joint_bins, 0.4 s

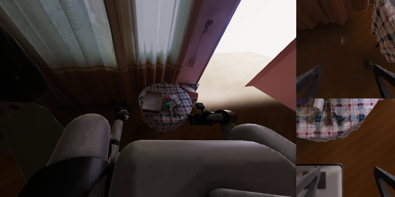R joints 30 27 25 -148 51 89 19, 371 -280 181, 43 0 -90, 0 -100 0, 89. L joints 17 16 2 -109 -4 43 -3, 529 283 78, 71 14 -69, -3 -97 -22, 89. Torso joints 508. Base. Camera 65 61 722, 70 0 -72, 0 -100 0

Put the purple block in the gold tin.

128 128 128 128 128 128 128 253 128 128 128 128 128 128 128 254 128 143 134 128
